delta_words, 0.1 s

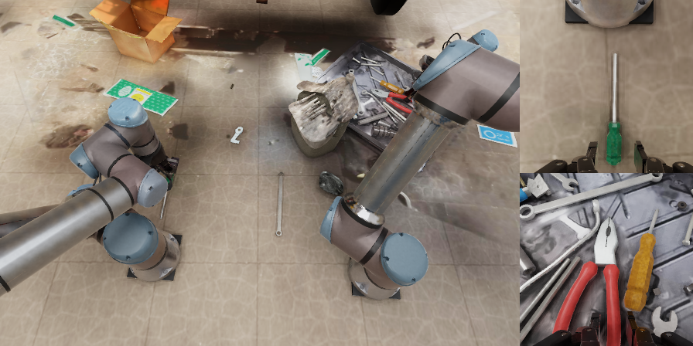R 592 904 807, -32 94 12, 35 0 94, 30. L -298 855 436, 0 100 0, -100 0 7, 41. Camera 935, 1 89 46, 100 -1 0

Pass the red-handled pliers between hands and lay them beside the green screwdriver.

R left 2 down 3 tipaway 0 close 30 L up 2 tipaway 0
